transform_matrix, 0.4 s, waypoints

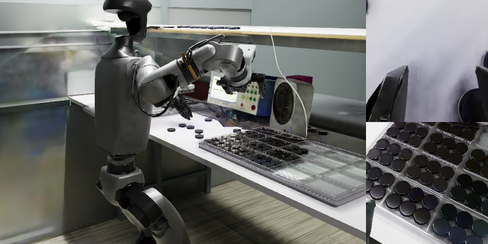R 162 -352 208, 70 37 -61, 46 -89 -2, 82. L 316 107 34, 43 -49 -76, -73 -68 2, 44. Camera -549 -1061 390, 56 79 -25, 81 -58 0
right matrix: 0.548 0.457 0.701 0.162 0.265 -0.889 0.372 -0.352 0.793 -0.018 -0.609 0.208; gripper: 0.082
left matrix: 0.531 -0.731 0.429 0.316 -0.545 -0.682 -0.487 0.107 0.649 0.025 -0.760 0.034; gripper: 0.044

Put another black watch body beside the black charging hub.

right matrix: 0.548 0.457 0.701 0.162 0.266 -0.889 0.373 -0.352 0.793 -0.018 -0.609 0.208
left matrix: 0.514 -0.737 0.439 0.276 -0.545 -0.676 -0.497 0.103 0.663 0.017 -0.749 0.034; gripper: 0.045
